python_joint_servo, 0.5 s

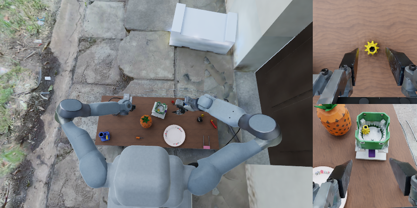R joints 58 39 -124 106 69 -4 -28, 425 -146 352, 11 56 -82, 98 -18 0, 54. L joints -25 -52 102 -96 -141 8 -41, 474 186 182, 26 0 -97, 0 -100 0, 38. Camera 70 -38 1529, 31 1 -95, 3 -100 0
right.servo_j([1.013, 0.681, -2.165, 1.842, 1.196, -0.074, -0.493])
right.gripper.move(0.054)
left.servo_j([-0.434, -0.903, 1.773, -1.673, -2.461, 0.148, -0.717])
left.gripper.move(0.038)

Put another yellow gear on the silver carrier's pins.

right.gripper.move(0.055)
left.servo_j([-0.402, -0.912, 1.760, -1.640, -2.451, 0.149, -0.712])
left.gripper.move(0.000)
